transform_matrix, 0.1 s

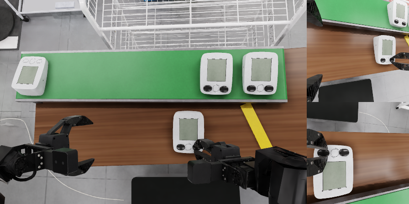R 319 -49 84, 24 45 -86, 97 -5 25, 15. L 346 236 173, 20 -47 -86, -97 3 -24, 97. Camera 309 -12 905, 19 11 -98, -2 -99 -12
right matrix: -0.070 0.968 0.243 0.319 0.889 -0.049 0.455 -0.049 0.452 0.248 -0.857 0.084; gripper: 0.015
left matrix: -0.137 -0.971 0.196 0.346 -0.881 0.029 -0.472 0.236 0.453 -0.237 -0.859 0.173; gripper: 0.097

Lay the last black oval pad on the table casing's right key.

right matrix: -0.071 0.967 0.243 0.319 0.889 -0.049 0.454 -0.049 0.451 0.249 -0.857 0.082; gripper: 0.036
left gripper: 0.098
